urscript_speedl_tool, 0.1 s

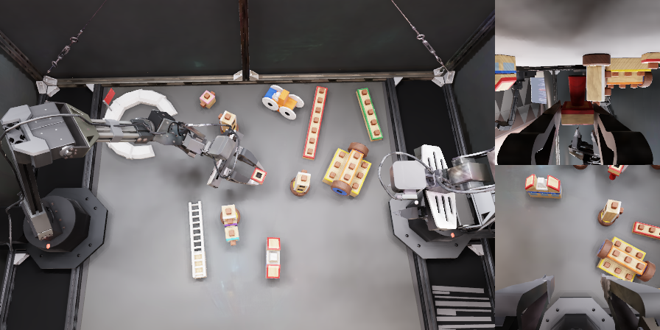R 290 690 156, -43 90 -1, -2 0 100, 51. L 20 850 251, 88 28 -39, 41 -1 91, 31. Camera 925, -1 95 31, 100 1 0

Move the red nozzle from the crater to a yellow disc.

speedl(in_tool([0.000, 0.000, 0.000, 0.00, 0.00, 0.00]), a=5) # right
rq_move(22) # right
speedl(in_tool([0.032, -0.023, 0.011, 0.04, 0.02, 0.00]), a=5) # left
rq_move(255) # left
